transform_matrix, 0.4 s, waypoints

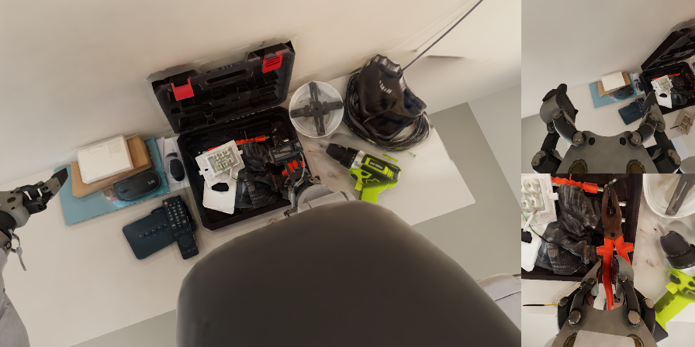R 347 -135 77, 53 2 -85, 4 -100 0, 15. L 462 342 343, 79 -23 -57, -28 -96 -1, 121. Camera 170 12 1007, 23 -8 -97, -33 -94 0
right matrix: 0.850 0.039 0.525 0.347 0.034 -0.999 0.020 -0.135 0.526 0.001 -0.851 0.077; gripper: 0.015
left matrix: 0.541 -0.283 0.792 0.462 -0.167 -0.959 -0.229 0.342 0.824 -0.008 -0.566 0.343; gripper: 0.121

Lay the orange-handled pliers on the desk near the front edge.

right matrix: 0.832 -0.036 0.553 0.335 -0.034 -0.999 -0.013 -0.180 0.553 -0.008 -0.833 0.112; gripper: 0.000
